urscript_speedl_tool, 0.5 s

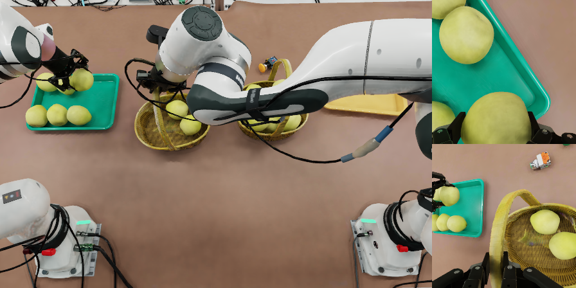R -181 660 415, -44 88 19, 90 44 6, 20. L -504 836 565, 19 98 7, 57 -16 81, 79. Camera 938, -1 94 35, 100 1 0

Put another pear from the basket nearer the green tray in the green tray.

speedl(in_tool([0.000, 0.000, 0.000, 0.00, 0.00, 0.00]), a=5) # right
rq_move(255) # right
speedl(in_tool([0.039, -0.006, 0.005, 0.00, 0.01, 0.05]), a=5) # left
rq_move(143) # left
